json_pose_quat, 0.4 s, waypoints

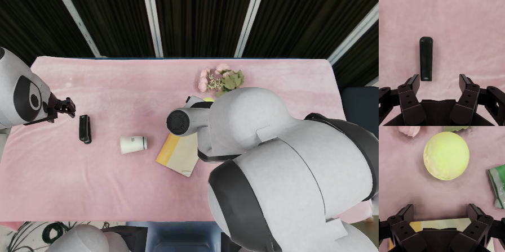R 511 -30 11, 40 -18 -90, -43 -90 -2, 85. L 441 457 141, -1 3 -100, -35 94 4, 62. Camera 152 -16 868, 36 2 -93, 6 -100 0
{"right": {"position": [0.511, -0.030, 0.011], "rotation": [0.042, 0.950, -0.216, 0.221], "gripper": 0.085}, "left": {"position": [0.441, 0.457, 0.141], "rotation": [0.002, 0.178, -0.984, -0.018], "gripper": 0.062}}

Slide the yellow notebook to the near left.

{"right": {"position": [0.493, -0.029, 0.011], "rotation": [0.054, 0.947, -0.236, 0.210]}, "left": {"position": [0.416, 0.504, 0.176], "rotation": [0.000, 0.219, -0.975, -0.018]}}
